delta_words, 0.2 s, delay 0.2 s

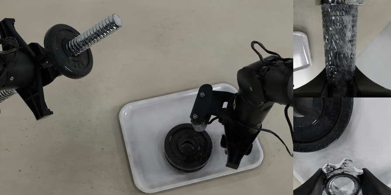R 171 674 279, 1 100 -1, 32 1 95, 45. L -158 531 357, 46 70 54, -40 -39 83, 21. Camera 707, 0 87 49, 100 0 0

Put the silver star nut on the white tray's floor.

R right 2 down 15 near 2 tipnear 1 close 13 L right 0 close 21
